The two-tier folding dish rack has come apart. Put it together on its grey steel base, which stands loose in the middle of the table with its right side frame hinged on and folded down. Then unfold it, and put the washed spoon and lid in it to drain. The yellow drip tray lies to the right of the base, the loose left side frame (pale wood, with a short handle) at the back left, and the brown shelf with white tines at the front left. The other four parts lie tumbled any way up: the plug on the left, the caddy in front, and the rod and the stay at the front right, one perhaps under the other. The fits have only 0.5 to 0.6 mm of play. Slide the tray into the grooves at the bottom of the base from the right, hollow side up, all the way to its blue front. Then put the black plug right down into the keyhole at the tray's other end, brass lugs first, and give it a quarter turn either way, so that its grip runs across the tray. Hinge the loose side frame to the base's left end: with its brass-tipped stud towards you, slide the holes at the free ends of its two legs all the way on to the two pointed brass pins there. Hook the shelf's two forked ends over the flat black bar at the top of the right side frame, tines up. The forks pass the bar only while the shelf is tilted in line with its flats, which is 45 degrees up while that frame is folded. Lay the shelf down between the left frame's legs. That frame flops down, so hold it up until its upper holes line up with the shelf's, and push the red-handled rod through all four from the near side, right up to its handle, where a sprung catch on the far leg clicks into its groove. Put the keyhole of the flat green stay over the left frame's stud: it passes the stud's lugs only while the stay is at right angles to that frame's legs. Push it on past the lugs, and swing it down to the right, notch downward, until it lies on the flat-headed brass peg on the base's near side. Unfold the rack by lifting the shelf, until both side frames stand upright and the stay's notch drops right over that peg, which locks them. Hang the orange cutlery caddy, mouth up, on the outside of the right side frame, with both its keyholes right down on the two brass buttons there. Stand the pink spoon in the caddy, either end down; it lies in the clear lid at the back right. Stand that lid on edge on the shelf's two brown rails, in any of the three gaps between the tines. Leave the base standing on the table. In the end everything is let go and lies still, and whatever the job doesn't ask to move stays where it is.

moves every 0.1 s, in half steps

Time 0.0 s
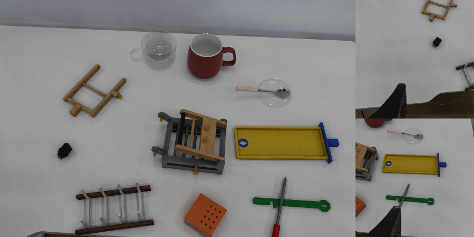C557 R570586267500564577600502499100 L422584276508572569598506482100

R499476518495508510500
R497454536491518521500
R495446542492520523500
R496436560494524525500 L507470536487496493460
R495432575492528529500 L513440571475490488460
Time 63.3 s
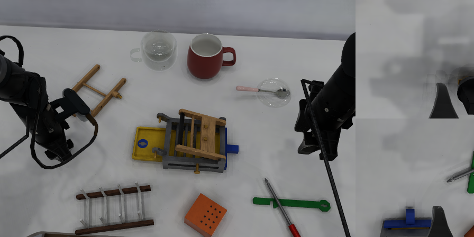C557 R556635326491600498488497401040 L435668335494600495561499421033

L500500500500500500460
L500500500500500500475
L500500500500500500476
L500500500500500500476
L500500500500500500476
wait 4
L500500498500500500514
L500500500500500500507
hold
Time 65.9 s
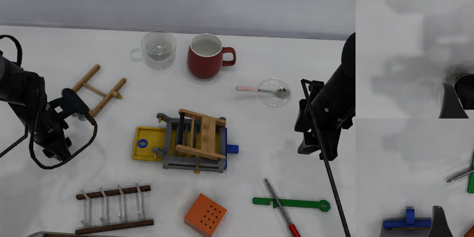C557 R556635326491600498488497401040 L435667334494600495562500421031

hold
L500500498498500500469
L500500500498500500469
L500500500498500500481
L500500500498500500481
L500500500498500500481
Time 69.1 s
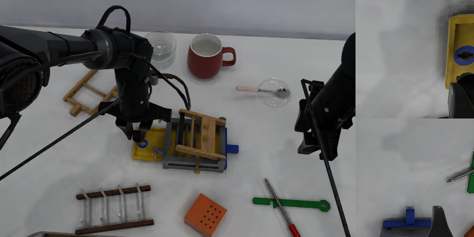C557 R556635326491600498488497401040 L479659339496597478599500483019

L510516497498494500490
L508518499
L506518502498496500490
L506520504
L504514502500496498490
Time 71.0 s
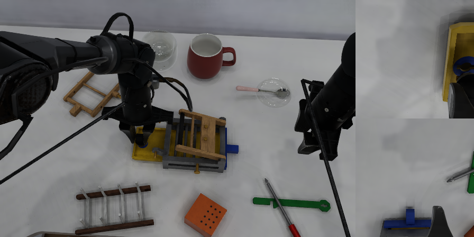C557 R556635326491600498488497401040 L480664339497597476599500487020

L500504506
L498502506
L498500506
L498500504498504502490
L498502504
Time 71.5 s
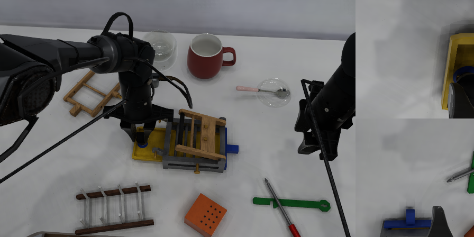C557 R556635326491600498488497401040 L480665341498597476599499488020

L498502504
L496502506
L496500506
L500498504506504502490
L504496502514504499490
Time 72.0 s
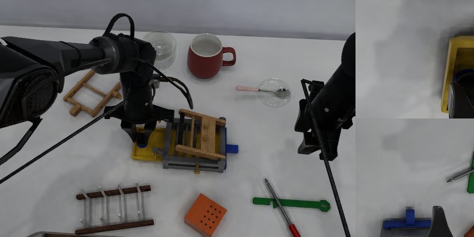C557 R556635326491600498488497401040 L480665341498597475599499488020

L502498500520502499490
L504498500522502500490
L504498498524504500490
L504496498524504500490
L504496498516504499490
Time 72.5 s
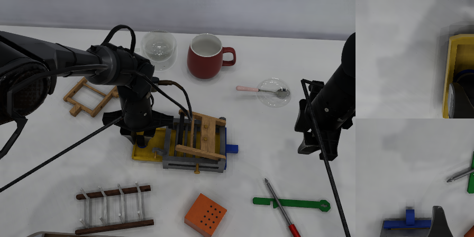C557 R556635326491600498488497401040 L480666340499599489599500488020

L502498498508504499490
hold
L502496498
L502496498
L502496498
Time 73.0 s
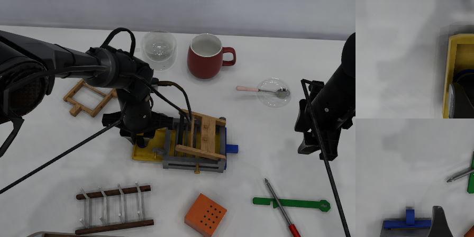C557 R556635326491600498488497401040 L480666340499600491599500488020

L502496498
L502496498
hold
hold
hold
hold
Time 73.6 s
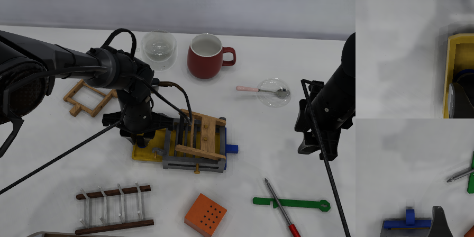C557 R556635326491600498488497401040 L480666340499600492599500487020

hold
L504488498
L506478496498500500490
L504478496492498501490
L500484494484498501490
L501484492476498502490
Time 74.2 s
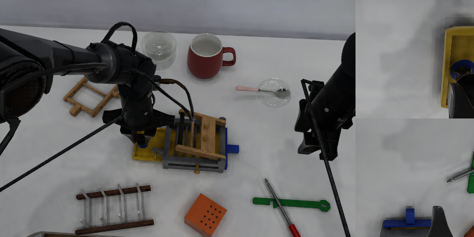C557 R556635326491600498488497401040 L481663339498599488599501486020

L505482490470498502490
L499492492474498502490
L495500492482496501490
L494506496490496501490
L494506502494496500490
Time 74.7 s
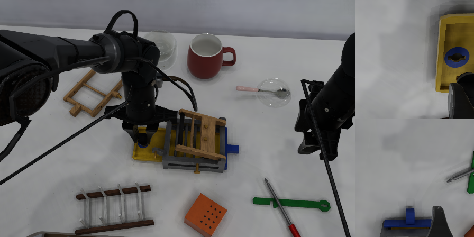C557 R556635326491600498488497401040 L482661338496597477599500486020

L492510507
L491514509
L492512507
L494508504
L496504504
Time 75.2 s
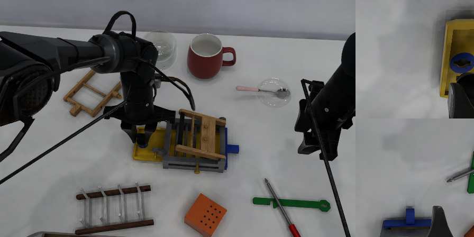C557 R556635326491600498488497401040 L481662339496597476599500487020

hold
hold
hold
hold
hold
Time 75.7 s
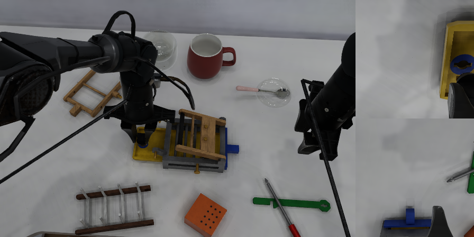C557 R556635326491600498488497401040 L481662339497597475599500488020

hold
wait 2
L502502502
L504506504504502502490
L502506506
L499508508
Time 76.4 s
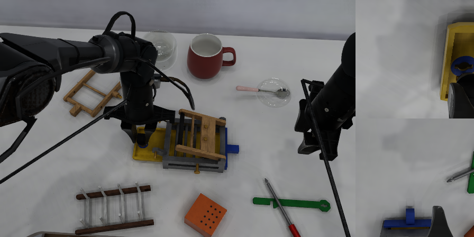C557 R556635326491600498488497401040 L481663339497597475599500488020

L499508510
L501508512
L501506512
L499504512
L497504512
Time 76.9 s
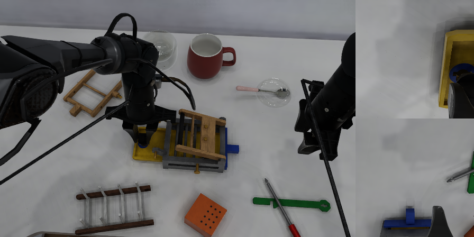C557 R556635326491600498488497401040 L481664340497597475599500488020

L497504512
L501502508508502501490
L502502506514502499490
L502502502520502499490
L504502500524502498490
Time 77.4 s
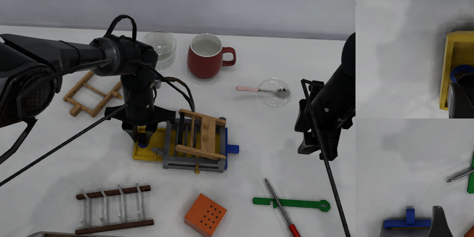C557 R556635326491600498488497401040 L481665340497598480599500487020

L504504500526500498490
L504504498526500498490
L502506498520502499490
L502508498512502499490
L502508500506502500490
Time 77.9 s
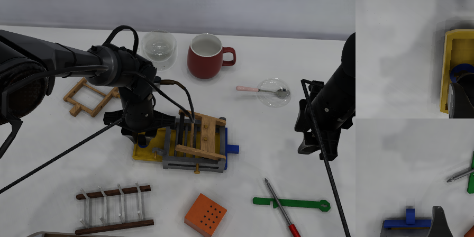C557 R556635326491600498488497401040 L481665340498600491599501488020

L502508500
L502508500
L502508500
L502508500
L502508500
L502506500
L502506500
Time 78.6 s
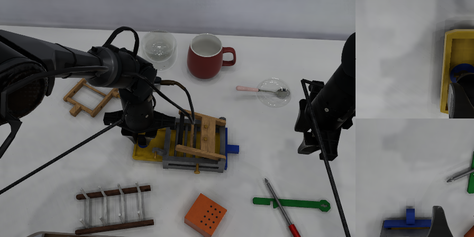C557 R556635326491600498488497401040 L481665340498600492599501487020

L502506500
L502506500
L502506500
L502506500
L502506500
L500496500
L498486500498500500490
L500486498492500501490
L502484494486500501490
L503478492476500502490
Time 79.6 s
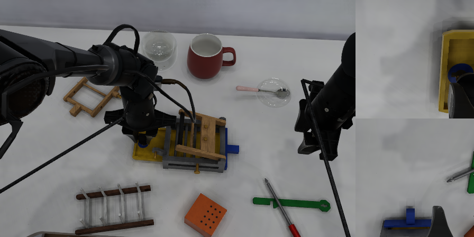C557 R556635326491600498488497401040 L482664340498599490599501487020

L505476486468498502490
L503478486472500502490
L499484488480500501490
L497488492488500501490
L498490496492500501490
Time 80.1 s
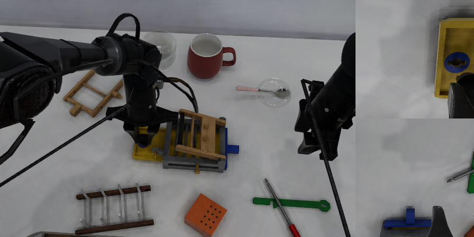C557 R556635326491600498488497401040 L482662338496597478599501487020

L496496500
L494500504
L494500504
L496498502
L498494500
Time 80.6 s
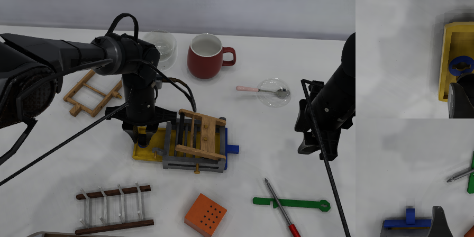C557 R556635326491600498488497401040 L481663339496597477599501487020

L500492500
L502492498
L502492498
L500494500
L500496500
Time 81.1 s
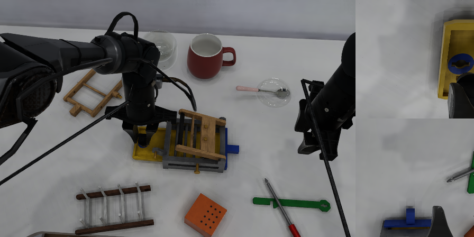C557 R556635326491600498488497401040 L481663339496597476599501487020

hold
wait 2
L498502504
L495508508498500498490
L495510508
L494512506
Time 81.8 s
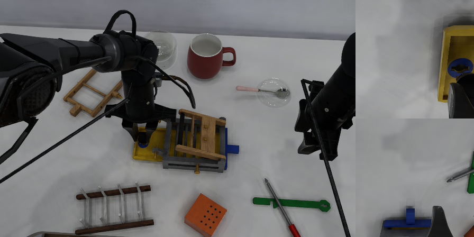C557 R556635326491600498488497401040 L481663340497597475599499487020

L496512504
L498510504500502502490
L498510504
L498508504
L498508504
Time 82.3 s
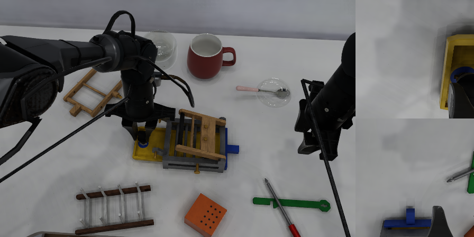C557 R556635326491600498488497401040 L481664342497597475599499487020

L496508504
L494506504
L492504505
L498506500
L502506496
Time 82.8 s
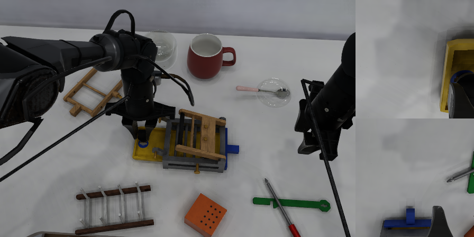C557 R556635326491600498488497401040 L481664342497597475599499487020

L504506494
L506506494
L504506496506502502490
L502506496514502501490
L500506496520500501490
L502506500524500498490
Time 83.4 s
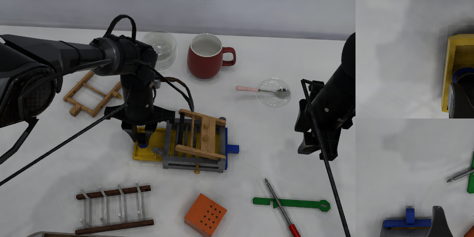C557 R557635326491600498488497401040 L481665341497598480599500487020

L504504500526502498490
L504502500526502498490
L504502500518502499490
L504502498510502499490
L504500500506502500490
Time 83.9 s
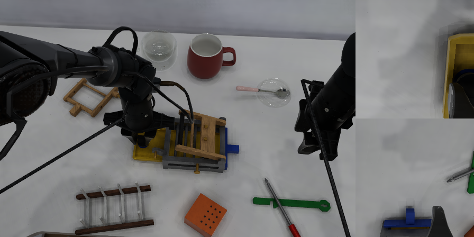C557 R557635326491600498488497401040 L481666340498599490599501487020

L504498500
hold
hold
hold
hold
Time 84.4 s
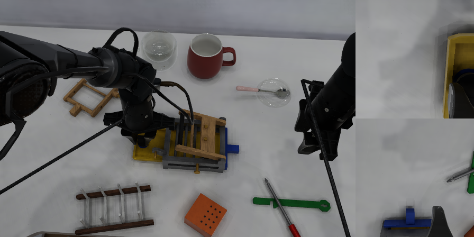C557 R557635326491600498488497401040 L481666340498600491599501486020

hold
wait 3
L498502500498498498490
L494504500494498498490
L492506503494498498490
L492508505
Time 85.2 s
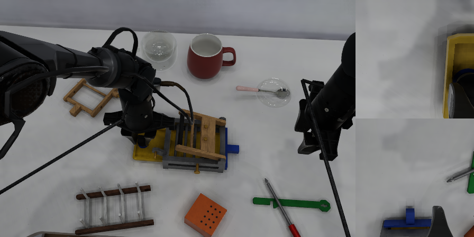C557 R557635326491600498488497401040 L481666340498600491599500486020

L492506505
L494506504498498498490
L494506502498516500490
L494504500498532502490
L494506500498544502490
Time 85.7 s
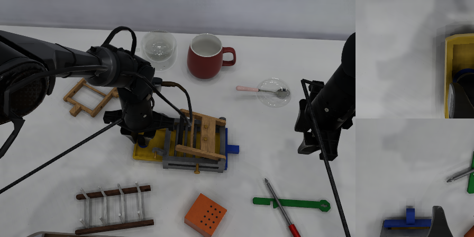C557 R557635326491600498488497401040 L481666341499600491598500480020

L494506500498554504490
L494506498498564504490
L493508492496570506490
L495508488496574506490
L493508484495576508490
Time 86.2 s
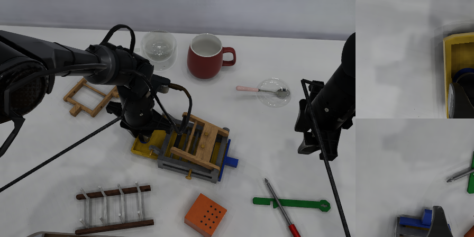C557 R557635326491600498488497401040 L481666343498600495589499454020

L491508481493576511490
L490508479493576511490
L488508477493576513490
L486510475493576513490
L488508477493578513490
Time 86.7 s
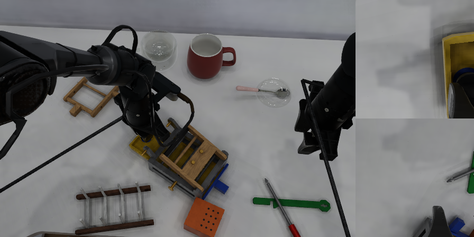C557 R557635326491600498488497401040 L482666344496600497568501426020

L486508479493578513490
L484506479493578513490
L482506479493578513490
L480506479493578513490
L480508479493576515490
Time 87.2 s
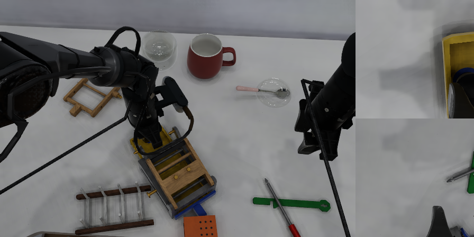C557 R557635326491600498488497401040 L483666343495600500537502407020

L478508479493576515490
L475506482495576514490
L473506484495576514490
L471508484495576514490
L469508486493560515490
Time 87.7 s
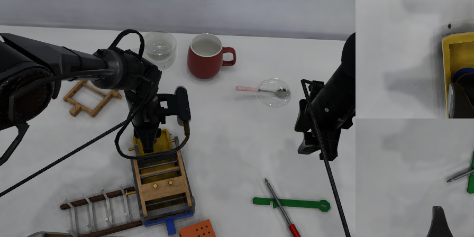C557 R557635326491600498488497401040 L485666343495600504503504400020

L467508486493544515490
L465506488493532515490
L465506488493526515490
L465506488493524515490
L465506488493524515490
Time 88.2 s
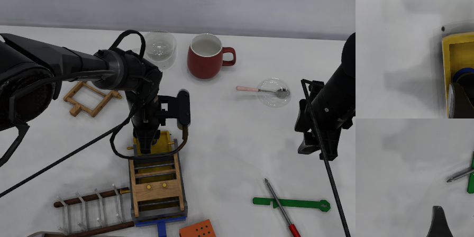C557 R557635326491600498488497401040 L484666342494600505495504400020

L467506488493522513490
L471506490493520511490
L479506491494512506490
L486506495496504504490
L490504497
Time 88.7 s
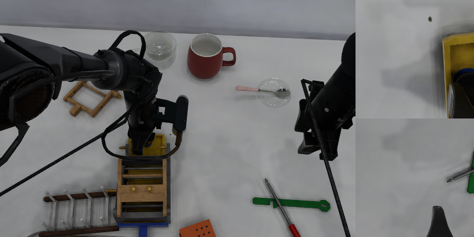C557 R557635326491600498488497401040 L482666341490599503485502401020

L494504498
L494504498
L494504498
L494504498
L494502498
L496502500
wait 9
L494502500
L488502503
L488502505
L490502505
L494500504
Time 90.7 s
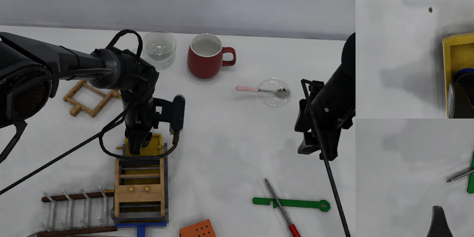C557 R557635326491600498488497401040 L480666341490599502486501401020

L498500504
L498500504
L500500506
L500500506
L500502504
hold
L500502504
L500500506
L502500506
L500502504
L500502504
L500502504
L502500506500500498490
L503500508
L501502516498486498490
L502502524498474498490
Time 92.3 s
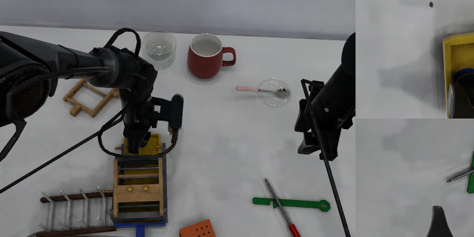C557 R557635326491600498488497401040 L479666342489599500488499401020

L504500530500464498490
L506500534504458496490
L515500537508452493490
L521500541509448491490
L523498542511446491490
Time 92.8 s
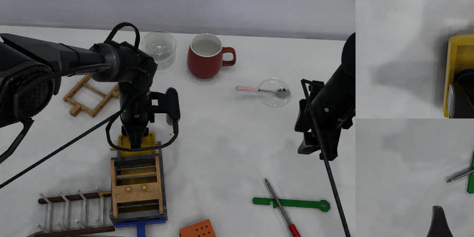C557 R557635326491600498488497401040 L476666342484599494506494400020

L525498544513444489490
L525500544515444489490
L529500544517440489490
L533498542517438487490
L535498542519436487490
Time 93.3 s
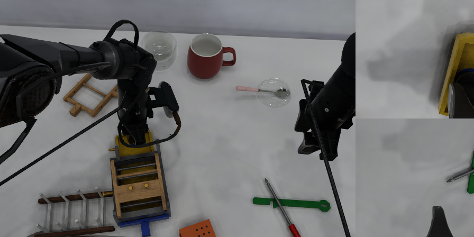C557 R557635326491600498488497401040 L474666343482598490527495404020

L537498541519434485490
L543498539519432485490
L547498539519432483490
L547498541519436483490
L547496541521438482490
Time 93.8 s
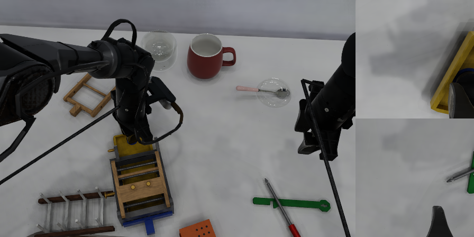C557 R557635326491600498488497401040 L474666343483598487553498415019

L549496543521438482490
L551496537521440482490
L552496528521440482490
L552496524521440482490
L552496520519442483490
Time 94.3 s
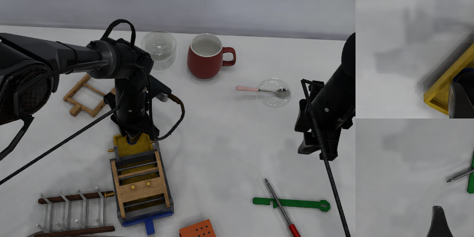C557 R557635326491600498488497401040 L474666342485598486574502432019

L551496516517442483490
L551496514517444483490
L553496510517442483490
L551496508515442485490
L550496504513440485490
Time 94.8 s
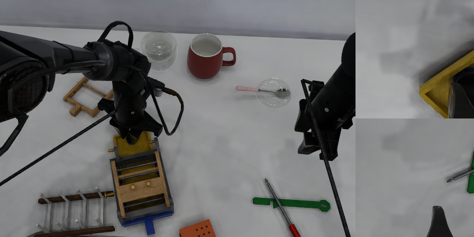C557 R557635326491600498488497401040 L474666342488599487588504452019

L550496500511440485490
L548496501511440485490
L548496499511440485490
L548496503509440485490
L549496507509438485490
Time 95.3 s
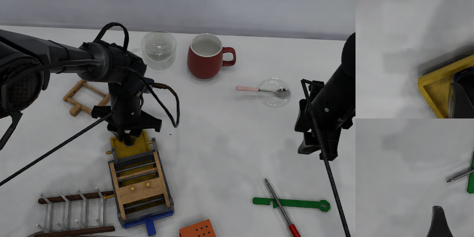C557 R557635326491600498488497401040 L473666341491599487597506476019

L551496506509450485490
L551496506509460485490
L553496508511470485490
L553496508509474485490
L553496508509476485490
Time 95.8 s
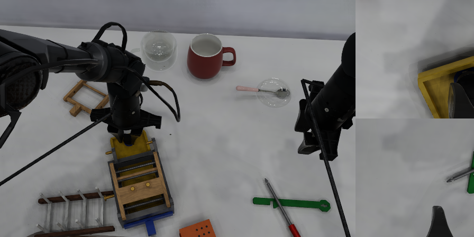C557 R557635326491600498488497401040 L473666341492599487599506486019

L553496508509476485490
L549496509509480487490
L545496507509486489490
L543496507507492489490
L541496507507496489490
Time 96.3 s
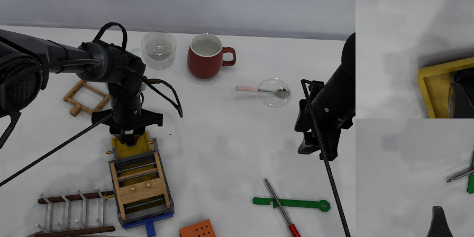C557 R557635326491600498488497401040 L475666341495599487600504495019

L537496507507498491490
L521496511506500494490
L507496512
L503496512
L501498510
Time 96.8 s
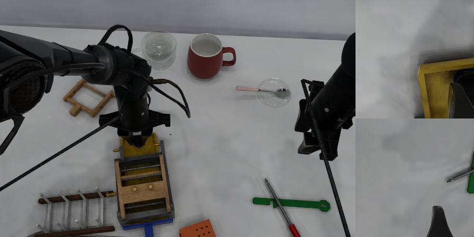C557 R557635326491600498488497401040 L478666340498599488600501497019

L499498510
L499498508
L499498508
L499498508
L499498508
L499498508
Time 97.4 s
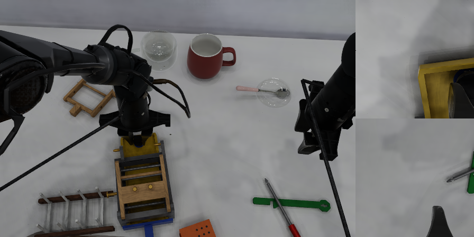C557 R557635326491600498488497401040 L479666340498599488600501496019

L498498506
L498498506
L498498506
L498498506
L498498506
L498498506
L498498504
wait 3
L498500498500492502490
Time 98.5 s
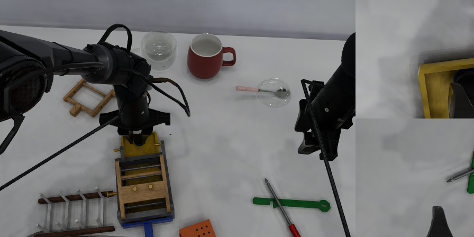C557 R557635326491600498488497401040 L479666341499599489600501496019

L498502498498484502490
L498502500498478502490
L496502500498474502490
L496502498498482502490
L496502498498490502490
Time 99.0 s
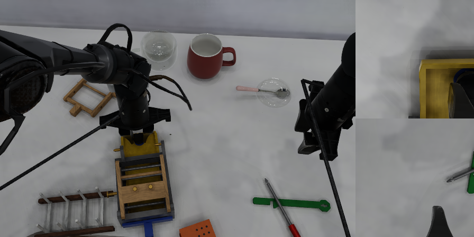C557 R557635326491600498488497401040 L479666342500599489600501508019

L496502498
L496502496
L496502496
L496502498
L496502498
